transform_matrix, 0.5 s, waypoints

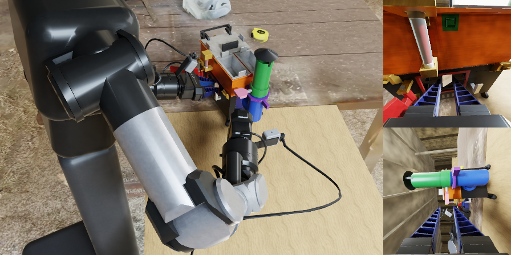R 363 -94 179, 57 82 4, -1 6 -100, 33. L 420 100 79, 97 -20 -16, -20 -98 0, 30. Camera -108 -718 895, 32 61 -73, 89 -46 0
right matrix: 0.819 -0.012 0.574 0.363 -0.573 0.063 0.817 -0.094 -0.046 -0.998 0.045 0.179; gripper: 0.033
left matrix: 0.154 -0.201 0.967 0.420 -0.031 -0.980 -0.198 0.100 0.988 0.001 -0.157 0.079; gripper: 0.030

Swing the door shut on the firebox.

right matrix: 0.819 -0.011 0.574 0.363 -0.573 0.061 0.817 -0.093 -0.044 -0.998 0.044 0.179; gripper: 0.032
left matrix: 0.155 -0.188 0.970 0.372 -0.007 -0.982 -0.189 0.109 0.988 0.022 -0.154 0.087; gripper: 0.029
